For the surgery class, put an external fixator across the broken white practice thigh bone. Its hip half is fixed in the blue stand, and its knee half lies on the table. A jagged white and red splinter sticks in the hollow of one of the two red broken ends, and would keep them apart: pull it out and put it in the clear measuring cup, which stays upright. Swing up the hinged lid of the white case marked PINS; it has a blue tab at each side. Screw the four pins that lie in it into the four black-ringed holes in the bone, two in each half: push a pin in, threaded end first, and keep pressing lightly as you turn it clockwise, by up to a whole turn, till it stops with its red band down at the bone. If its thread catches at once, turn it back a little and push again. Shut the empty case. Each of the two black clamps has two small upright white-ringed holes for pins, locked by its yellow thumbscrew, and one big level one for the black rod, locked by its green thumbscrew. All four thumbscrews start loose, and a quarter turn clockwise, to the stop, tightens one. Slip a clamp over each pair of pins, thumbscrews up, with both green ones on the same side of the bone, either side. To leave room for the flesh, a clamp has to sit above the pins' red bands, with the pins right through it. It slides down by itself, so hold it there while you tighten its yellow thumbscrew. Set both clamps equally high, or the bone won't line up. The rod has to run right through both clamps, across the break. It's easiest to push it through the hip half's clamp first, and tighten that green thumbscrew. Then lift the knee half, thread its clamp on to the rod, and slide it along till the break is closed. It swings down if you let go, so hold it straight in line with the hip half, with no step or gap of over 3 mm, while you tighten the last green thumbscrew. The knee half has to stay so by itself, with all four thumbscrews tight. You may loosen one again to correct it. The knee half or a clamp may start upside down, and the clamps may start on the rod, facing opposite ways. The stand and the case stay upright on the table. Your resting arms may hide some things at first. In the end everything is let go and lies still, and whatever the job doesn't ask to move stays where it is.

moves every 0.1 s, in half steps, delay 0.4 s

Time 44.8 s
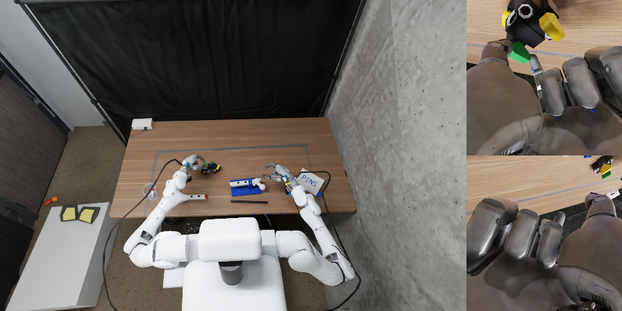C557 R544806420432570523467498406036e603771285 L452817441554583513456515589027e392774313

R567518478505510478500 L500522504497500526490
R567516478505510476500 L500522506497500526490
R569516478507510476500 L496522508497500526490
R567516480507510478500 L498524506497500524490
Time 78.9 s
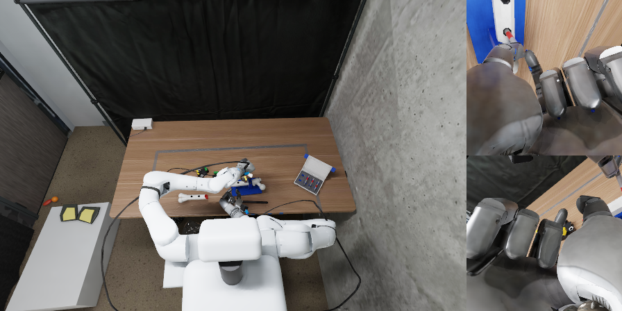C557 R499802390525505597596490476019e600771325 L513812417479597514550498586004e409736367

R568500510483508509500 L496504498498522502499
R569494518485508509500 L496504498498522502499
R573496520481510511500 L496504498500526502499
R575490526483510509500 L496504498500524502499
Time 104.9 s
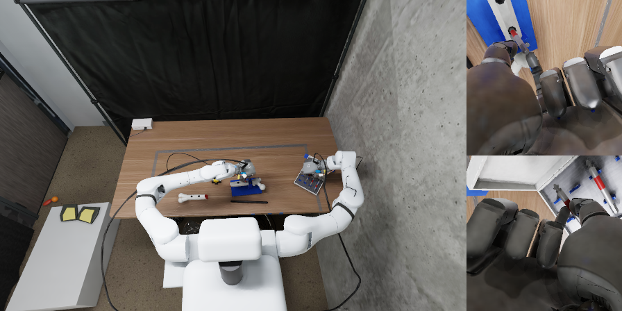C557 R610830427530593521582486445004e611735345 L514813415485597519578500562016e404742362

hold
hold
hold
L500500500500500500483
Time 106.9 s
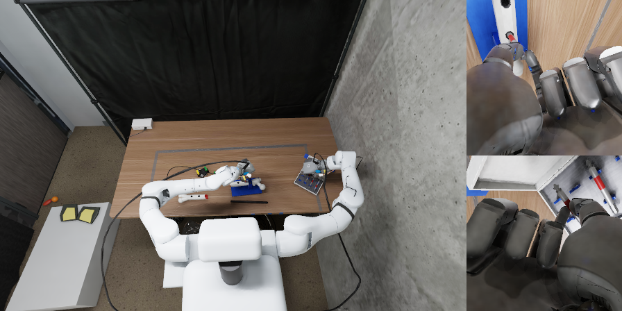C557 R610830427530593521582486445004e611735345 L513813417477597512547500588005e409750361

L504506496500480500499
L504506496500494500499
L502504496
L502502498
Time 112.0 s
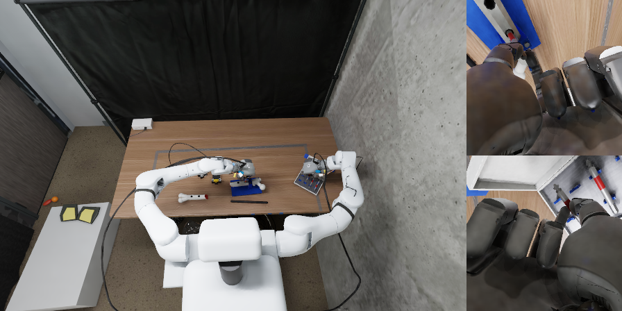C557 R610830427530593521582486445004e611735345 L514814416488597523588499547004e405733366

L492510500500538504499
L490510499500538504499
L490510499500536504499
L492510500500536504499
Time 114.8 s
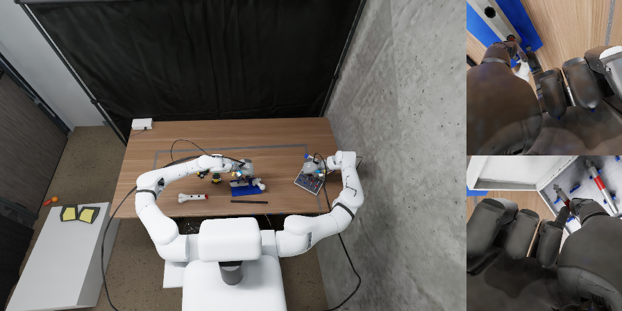C557 R610830427530593521582486445004e611735345 L512814417485596522585501553016e405737364

L507500488498462498500
L511502487498462496500
L509504490498462498500
L509506488498462498500
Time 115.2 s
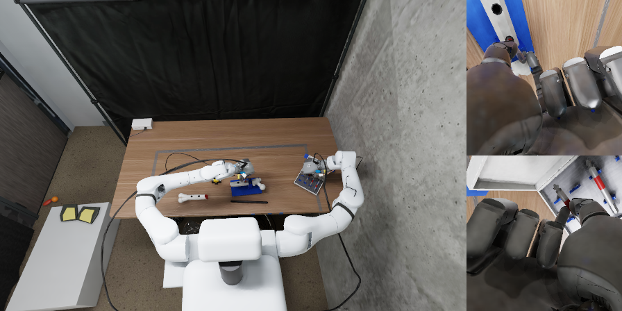C557 R610830427530593521582486445004e611735345 L511814418478596517566502575016e405744361

L509508488498462498500
L509510486498462498500
L509510488498462500500
L506510492498478500500
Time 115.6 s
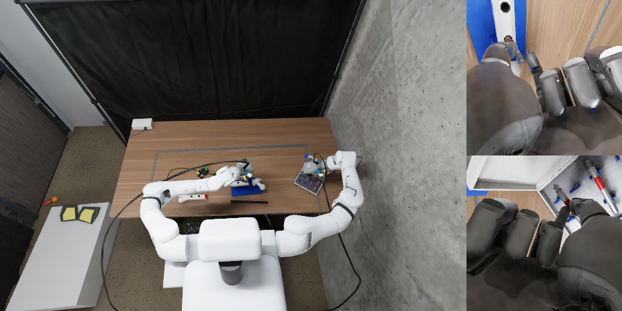C557 R610830427530593521582486445004e611735345 L512814418475596511543501590016e411751361

L506508494498494500500
L498504498
hold
hold
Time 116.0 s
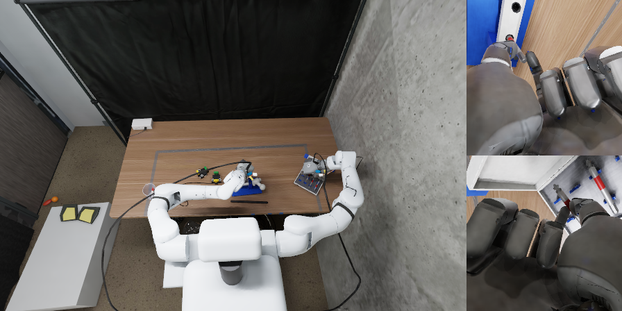C557 R610830427530593521582486445004e611735345 L513815416474597505521501598016e419756361

hold
L500498500500516500500
L500496502500532500500
L496490506500538500500
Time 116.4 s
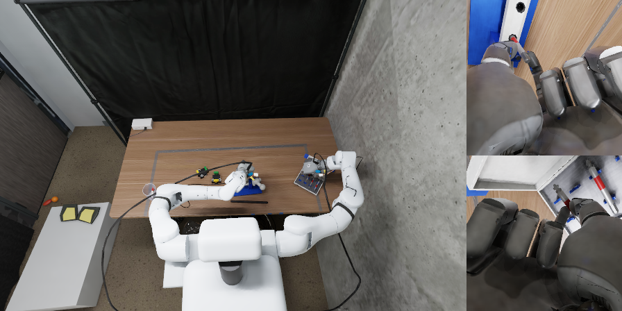C557 R610830427530593521582486445004e611735345 L513815416474596504520501598016e418756361

L496486508500538498500
L495482510502538498500
L493482512502538500500
L493488512502538500500
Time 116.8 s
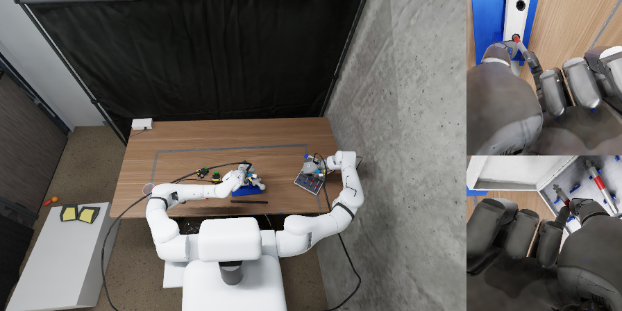C557 R610830427530593521582486445004e611735345 L513816415475597508538502592016e414753361

L493490514502538500500
L491494512502538500500
L491494512502538500500
L489498511502538500500
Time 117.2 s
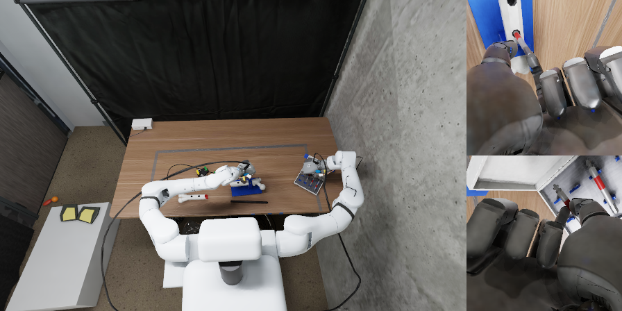C557 R610830427530593521582486445004e611735345 L514814415480597514563502578016e406747361

L491498510502538502500
L491498510500538502500
L495498510500538500500
L493500512502536500500
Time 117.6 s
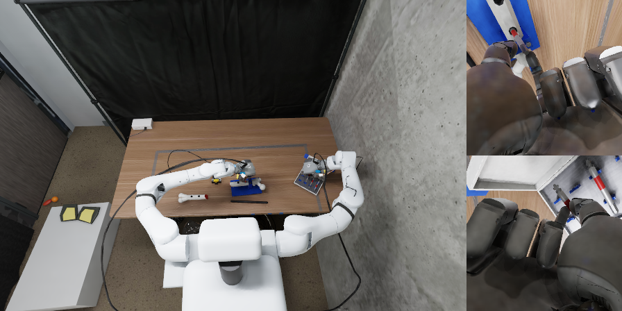C557 R610830427530593521582486445004e611735345 L514813415486597520582500557016e404740363

L495500510502536502500
L498498506500538502500
L498498508500538500500
L495500510500538500500
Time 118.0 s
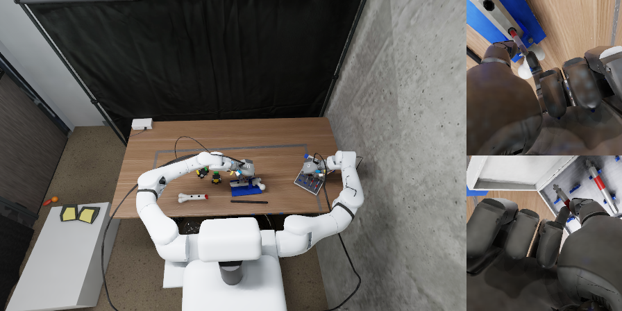C557 R610830427530593521582486445004e611735345 L513813416492597524595500532016e408735367

L496502506500538502500
L498500506500538502500
L500498506500538502500
L500498506500520502500
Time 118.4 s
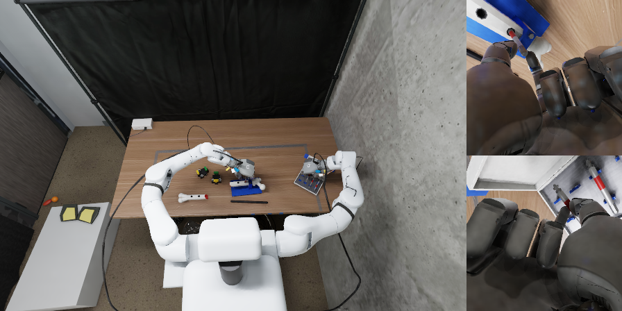C557 R610830427530593521582486445004e611735345 L513814416499597526600500504016e418730372

L500498504
L496500502
hold
hold
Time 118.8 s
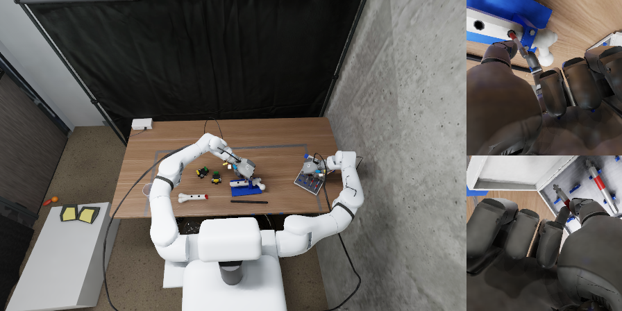C557 R610830427530593521582486445004e611735345 L513813416505597525598501480016e429726375

hold
hold
L498500500
L496500500
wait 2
L500500500500500498483
L500500500500500498483
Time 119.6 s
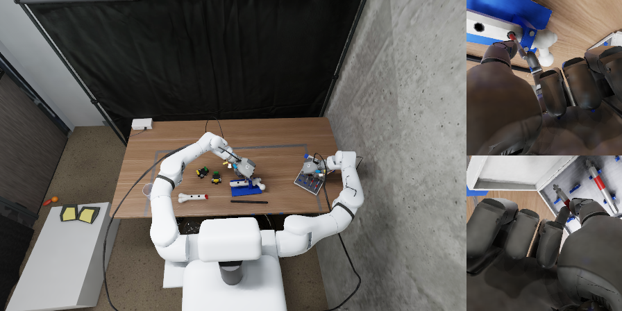C557 R610830427530593521582486445004e611735345 L513814416504597525598501481016e430725375

hold
L498502502
hold
L498502502500484500499
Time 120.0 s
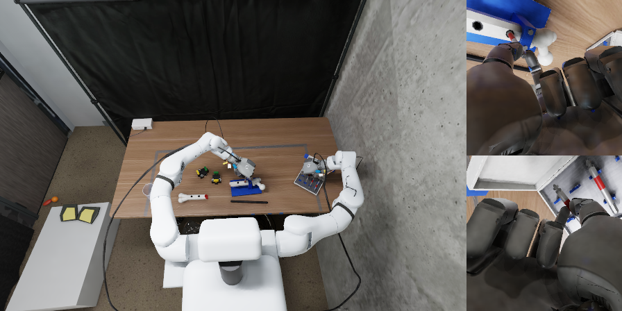C557 R610830427530593521582486445004e611735345 L513813416505597525598500481004e428726375

L498502502500468500499
L498500502500462500499
L498500500500462500499
L498502500500460500499
L498502500500460500499
L498502500502460500499
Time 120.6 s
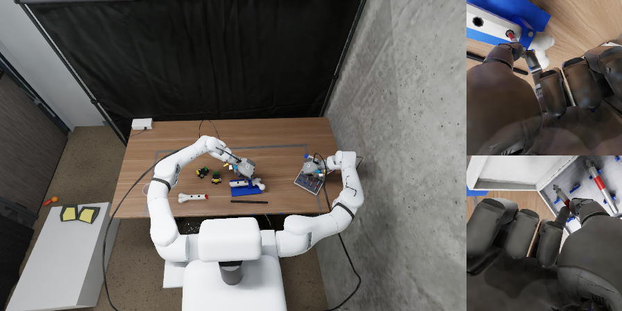C557 R610830427530593521582486445004e611735345 L513813416499597525600500502004e420730372

L498500498502460500499
L498500498500460500499
L498500498500460498499
L498500498500460498499
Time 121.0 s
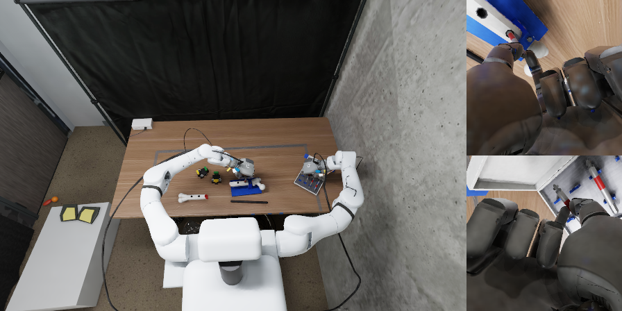C557 R610830427530593521582486445004e611735345 L513813417493597524596501527004e410735368

L500500498500460500499
L500500498500460500499
L500500498500460500499
L500500498498460498499
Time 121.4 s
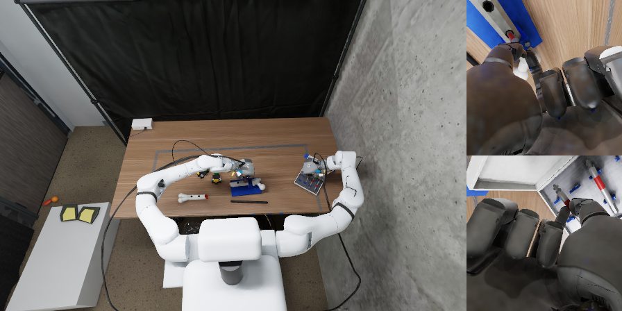C557 R610830427530593521582486445004e611735345 L513813417487597522585500553005e404741363

L502500496498460498499
L504500496498460498499
L504500494498460498499
L504500494500460498499
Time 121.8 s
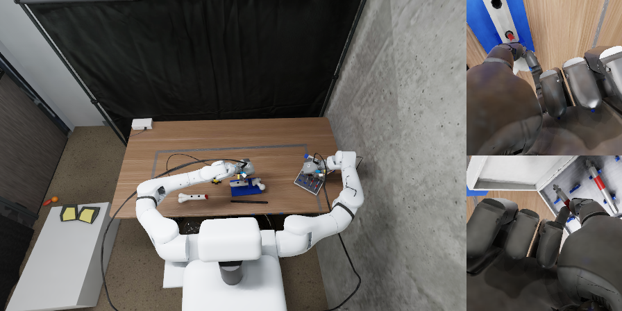C557 R610830427530593521582486445004e611735345 L512813417481597517567500574005e405747360

L504500494500460500499
L506500496498460498499
L506500496498460498499
L506502496498476498499
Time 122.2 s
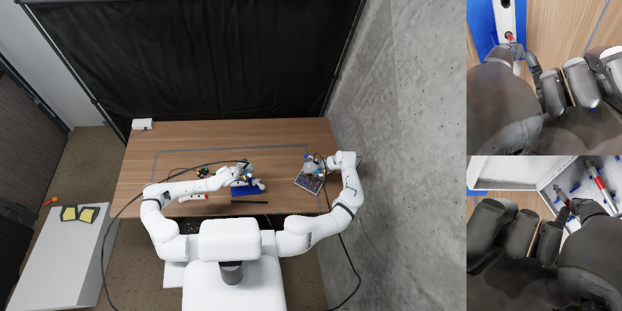C557 R610830427530593521582486445004e611735345 L512813417477597511543500590004e410753359

L506504496498494498499
L506502496
L506502496
L504502496
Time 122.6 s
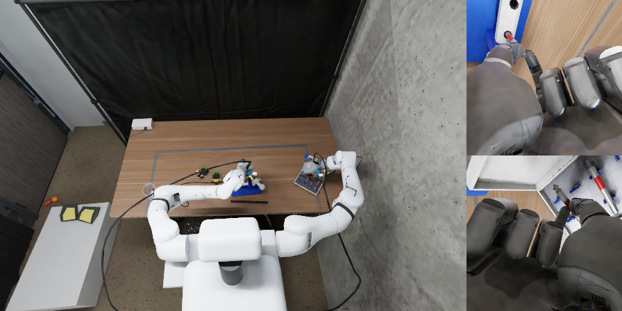C557 R610830427530593521582486445004e611735345 L512812417475597505520500598004e418757360

L504502496
L504502496
L504502496
L502502496
L498502496
L498506496
L498508496
L500510496e501486510
L500512496e501484512
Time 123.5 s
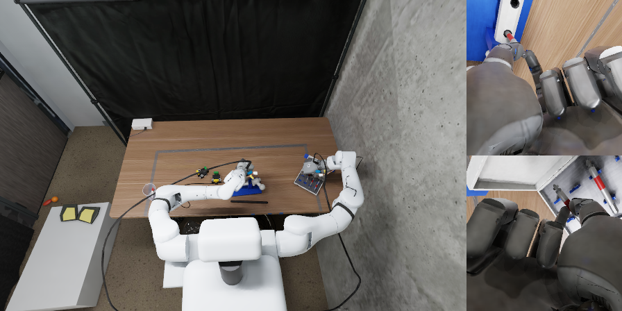C557 R610830427530593521582486445004e611735345 L512812417475597505520500598004e419757361

L500500500500500500499
hold
hold
hold
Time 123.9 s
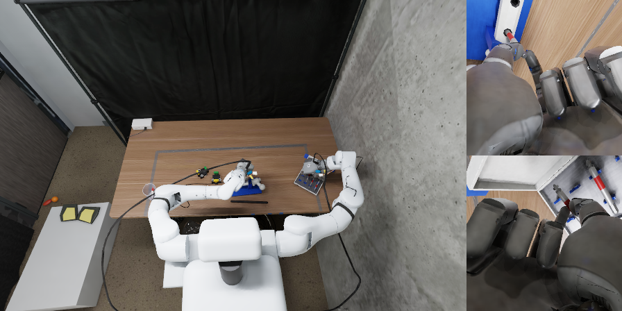C557 R610830427530593521582486445004e611735345 L513813417476597506520499598004e419756361

L500502498502514500499
L500502498504530500499
L498504498504536500499
L496504498504536500499
L496502496504536500499
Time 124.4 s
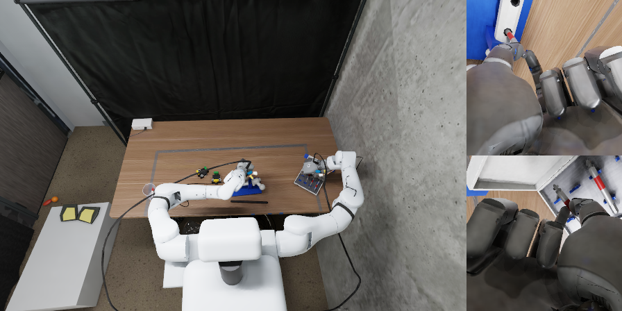C557 R610830427530593521582486445004e611735345 L513813417477597507524499597004e417754361

L494502496504536500499
L494500498502536500499
L494500500500536500499
L494502502500536502499
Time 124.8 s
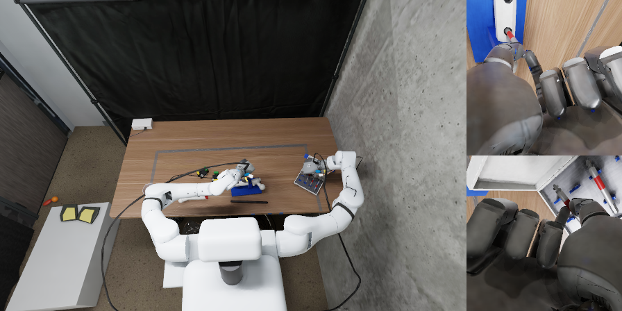C557 R610830427530593521582486445004e611735345 L513813417480597516548495588004e408751359

L496502502500536502499
L496502502500536502499
L494502502500536502499
L494500502500536502499
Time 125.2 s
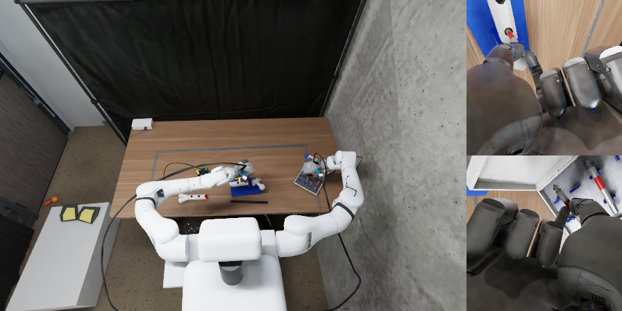C557 R610830427530593521582486445004e611735345 L513813416486597521569494572004e402745359

L496502502500536502499
L496502504500536502499
L496502504500536502499
L496502504500536502499
